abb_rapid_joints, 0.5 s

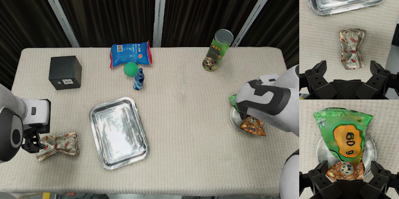R joints 0 23 -15 -132 13 152 -84, 504 -396 54, -1 0 -100, 24 -97 0, 85. L joints 13 -16 3 -159 1 143 50, 360 354 166, 0 -1 -100, -98 -19 0, 85. Camera 195 -2 891, 39 2 -92, 6 -100 1
T_ROB_R: MoveAbsJ [-0.1,22.7,-14.7,-131.5,12.6,152.5,-83.8], vmax, fine, tool0;
T_ROB_R: g_MoveTo 84.9;
T_ROB_L: MoveAbsJ [13.4,-16.1,3.2,-159.3,1.1,143.1,49.7], vmax, fine, tool0;
T_ROB_L: g_MoveTo 85.0;

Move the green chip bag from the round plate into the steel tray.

T_ROB_R: MoveAbsJ [-1.2,25.7,-13.4,-130.7,13.8,154.6,-84.9], vmax, fine, tool0;
T_ROB_L: MoveAbsJ [13.4,-16.0,3.2,-159.3,1.1,143.1,49.7], vmax, fine, tool0;
T_ROB_L: g_MoveTo 84.9;
